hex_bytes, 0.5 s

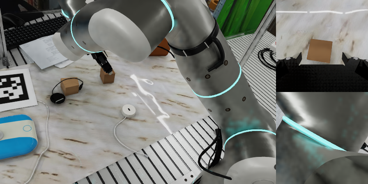R 26 749 875, 45 85 26, 54 -3 -84, 80. Camera 831, 16 70 70, 97 -23 0

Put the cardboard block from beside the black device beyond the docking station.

6FE8CE76D9CD86A5C9255
